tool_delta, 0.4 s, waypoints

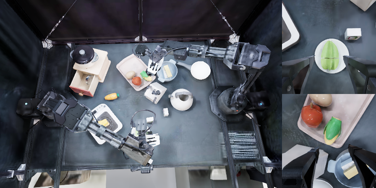R 47 869 449, -27 96 2, 36 8 93, 53. L -8 891 115, -12 85 52, 99 4 16, 53. Camera 974, 0 94 34, 100 0 0

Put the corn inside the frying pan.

R502499513500497516499 L503503489497498500501
